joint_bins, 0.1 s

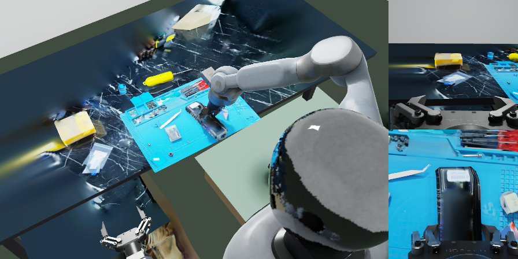R joints 35 54 -99 73 139 -33 29, 621 -257 12, 28 1 -96, 4 -100 0, 67. L joints 98 -82 -35 -129 -9 15 6, 418 207 113, 95 -14 -28, -14 -99 2, 103. Camera -57 269 1128, 48 -33 -81, -56 -83 0

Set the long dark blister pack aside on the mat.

129 127 128 130 128 128 130 133 128 128 128 128 128 128 128 255
